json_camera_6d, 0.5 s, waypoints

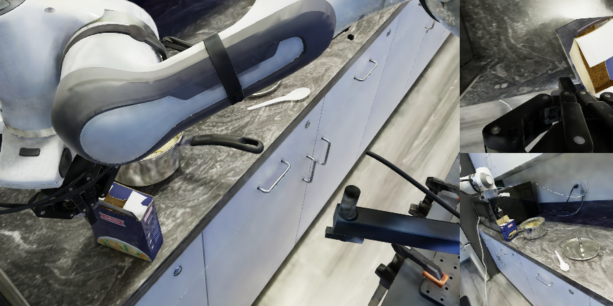R -202 89 663, 1 67 75, 74 -51 45, 0. Camera 699, 0 -67 -75
{"arm": {"position": [-0.202, 0.089, 0.663], "rotation": [-0.677, -0.546, 0.494, 0.736, -0.509, 0.447], "gripper": 0.000}}

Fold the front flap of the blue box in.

{"arm": {"position": [-0.174, 0.054, 0.686], "rotation": [-0.694, -0.535, 0.483, 0.720, -0.517, 0.462], "gripper": 0.000}}
